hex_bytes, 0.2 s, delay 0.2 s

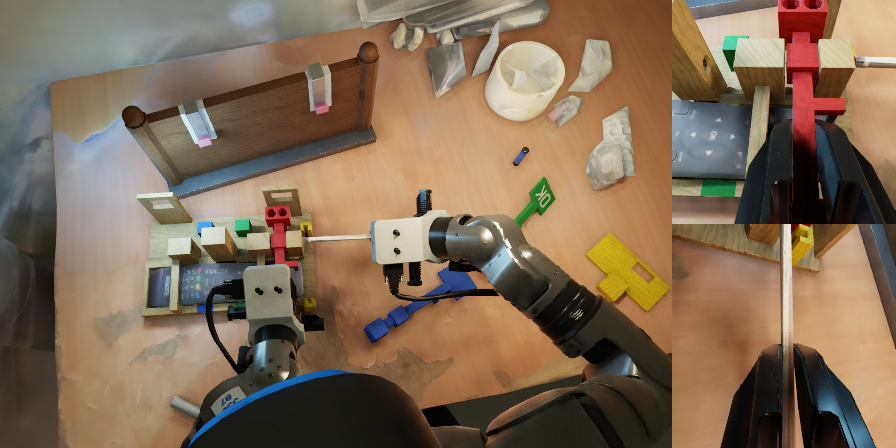R 55 637 215, -67 70 25, -5 -38 92, 6. L -73 637 158, -5 57 82, 100 -2 7, 12. Camera 687, 0 94 34, 100 0 0

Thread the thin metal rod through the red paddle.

80E80A80D8048077F7FDD800800800800800800FFF
